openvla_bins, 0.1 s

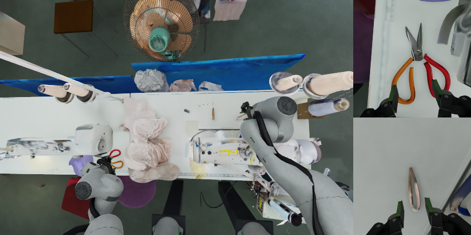R 395 -11 839, 3 9 100, 41 91 -9, 42. L -399 289 897, -10 1 99, -29 -96 -2, 63. Camera 912, -9 -6 -99

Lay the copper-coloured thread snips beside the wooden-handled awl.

129 129 131 128 128 129 122 128 128 128 128 128 128 184
